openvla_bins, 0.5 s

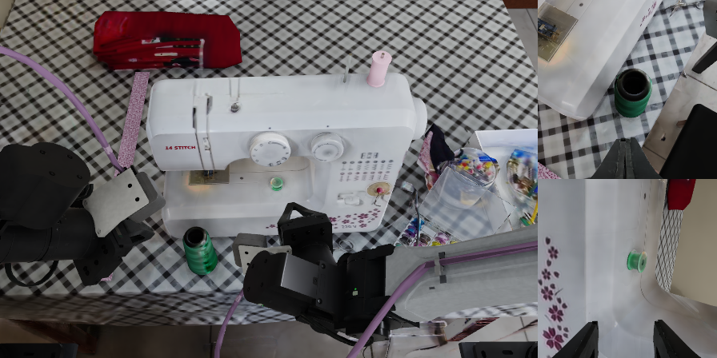R 38 59 654, -18 -50 85, -10 -85 -52, 30. L -163 71 569, 53 11 84, 54 73 -43, 0. Camera 712, 1 -51 -86

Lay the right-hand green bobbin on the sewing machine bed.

128 128 127 128 128 128 90 128 128 128 128 128 128 0
